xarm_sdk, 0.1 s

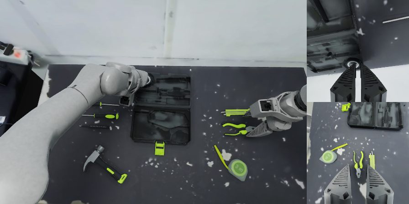R 525 -292 81, 0 16 -99, 100 1 0, 64. L 746 124 39, 49 -12 -86, 25 97 0, 18. Camera 330 56 808, 37 1 -93, 1 -100 -1
right.set_servo_cartesian([525.1, -291.6, 81.1, -180.0, -9.5, 90.8])
right.set_gripper_position(456)
left.set_servo_cartesian([746.2, 123.8, 38.7, 179.9, 30.2, 165.5])
left.set_gripper_position(125)

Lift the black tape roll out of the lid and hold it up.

right.set_servo_cartesian([525.3, -291.8, 81.2, -180.0, -9.4, 90.8])
right.set_gripper_position(460)
left.set_servo_cartesian([744.7, 123.4, 35.4, 179.9, 30.0, 165.5])
left.set_gripper_position(92)
